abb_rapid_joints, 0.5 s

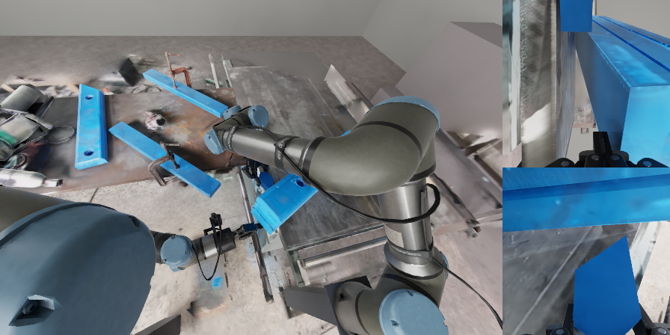R joints -55 -135 -75 -104 91 -178, 507 -180 25, -60 -37 -71, -52 85 0, 51. L joints -111 -126 -134 -97 -31 86, 303 -126 49, 20 -98 4, 1 4 100, 0. Camera 149 9 705, 52 -18 -84, -19 -98 9
T_ROB_R: MoveAbsJ [-55.4,-135.3,-74.6,-103.7,91.1,-177.7], vmax, fine, tool0;
T_ROB_R: g_MoveTo 51.1;
T_ROB_L: MoveAbsJ [-110.8,-125.8,-134.3,-96.6,-31.4,86.1], vmax, fine, tool0;
T_ROB_L: g_MoveTo 0.0;

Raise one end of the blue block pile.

T_ROB_R: g_MoveTo 10.2;
T_ROB_L: MoveAbsJ [-111.0,-124.4,-134.2,-97.1,-31.5,86.2], vmax, fine, tool0;
